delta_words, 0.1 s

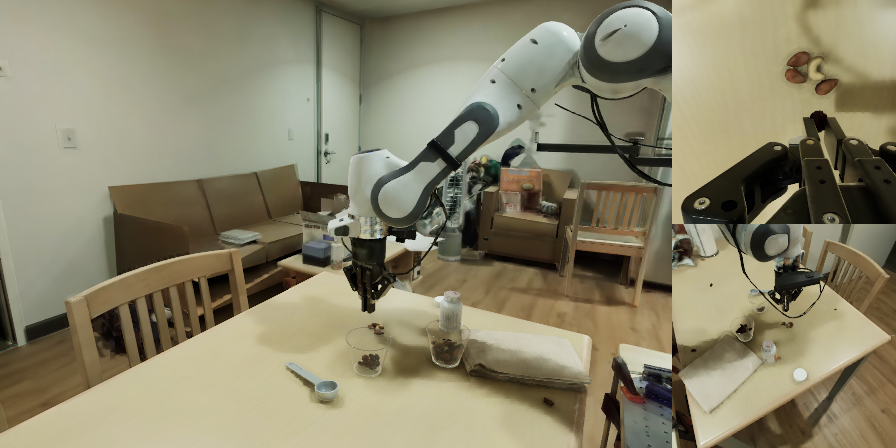R 75 398 842, 2 100 2, 73 0 -68, 12. Camera 471, 0 24 97, 100 0 0

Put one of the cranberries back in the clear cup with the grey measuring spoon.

R right 3 up 26 near 6 tipnear 1 tipleft 1 close 1
